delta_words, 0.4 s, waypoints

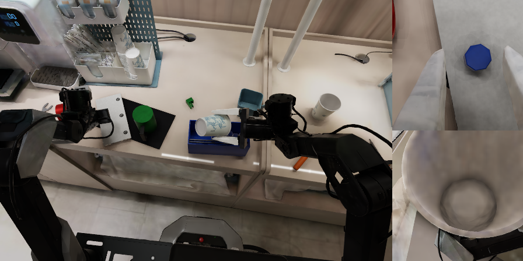R 59 615 330, -94 27 21, -1 62 -79, 68. L -339 691 414, -9 77 63, 98 -3 18, 39. Camera 762, 0 89 45, 100 0 0

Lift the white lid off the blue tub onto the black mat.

R right 0 close 3 L right 8 up 8 away 2 ccw 17 tipleft 1 open 1
